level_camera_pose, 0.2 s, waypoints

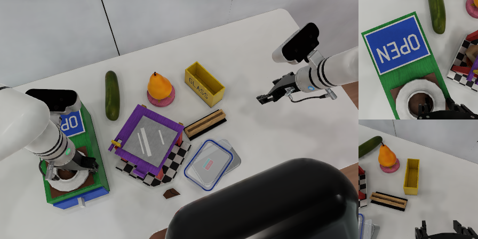R 239 632 370, -26 91 33, 71 -5 70, 62. L -231 650 166, 0 100 0, 100 0 -4, 43. Camera 767, 0 91 41, 100 0 0
R560658342474591533571495570062 L442662291500600500600500496043

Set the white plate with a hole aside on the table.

R560658342474591533571496570063 L442662291500600500600500496013
